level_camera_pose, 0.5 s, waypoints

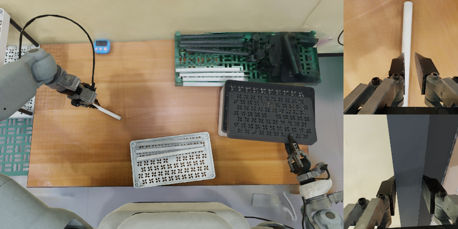R 410 976 128, -27 19 94, -2 98 -21, 31. L -289 1045 266, 36 91 -19, -39 -3 -92, 13. Camera 1104, 0 98 22, 100 0 0
R602744282473519594498598479031 L428761317536591481461497408013

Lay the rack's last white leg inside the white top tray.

R603744282473520594498598479000 L419773322536592482456500410035
